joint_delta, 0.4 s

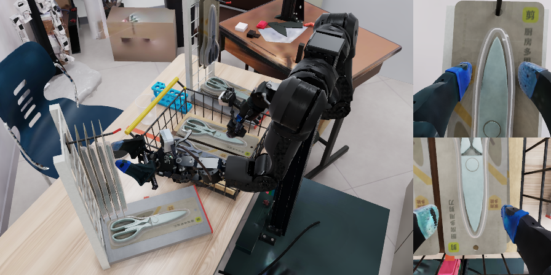R joints -13 1 -32 113 -16 -28 -77, 217 -49 127, 44 -2 -90, 2 -100 3, 62. L joints -11 -5 -17 71 -12 30 -51, 335 354 344, 50 61 62, 74 -67 6, 46. Camera -96 742 965, 32 -62 -72, -89 -46 0

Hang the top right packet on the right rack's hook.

R499500500495499498502500 L548532510562517518509516
